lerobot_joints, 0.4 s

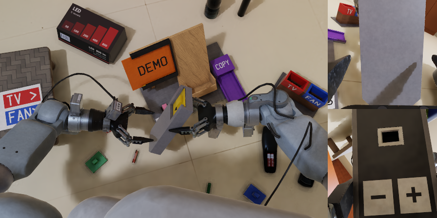R joints -32 61 -40 59 -128 -7 70, 323 67 210, -25 96 -11, -87 -17 47, 88. L joints 64 -51 1 -63 -45 -14 75, 297 111 173, 13 -98 -12, -87 -17 46, 101. Camera 101 41 1190, 24 5 -97, 20 -98 0
{"right_j1.pos": -31.6, "right_j2.pos": 61.4, "right_j3.pos": -40.0, "right_j4.pos": 59.0, "right_j5.pos": -128.2, "right_j6.pos": -6.8, "right_j7.pos": 69.6, "right_grip.pos": 87, "left_j1.pos": 63.9, "left_j2.pos": -50.9, "left_j3.pos": 1.2, "left_j4.pos": -62.5, "left_j5.pos": -45.1, "left_j6.pos": -14.2, "left_j7.pos": 75.1, "left_grip.pos": 100}

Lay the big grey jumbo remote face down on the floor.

{"right_j1.pos": -31.7, "right_j2.pos": 61.4, "right_j3.pos": -40.0, "right_j4.pos": 59.0, "right_j5.pos": -128.2, "right_j6.pos": -6.8, "right_j7.pos": 69.6, "right_grip.pos": 46, "left_j1.pos": 62.0, "left_j2.pos": -51.7, "left_j3.pos": 6.1, "left_j4.pos": -63.9, "left_j5.pos": -45.7, "left_j6.pos": -14.3, "left_j7.pos": 70.9, "left_grip.pos": 100}
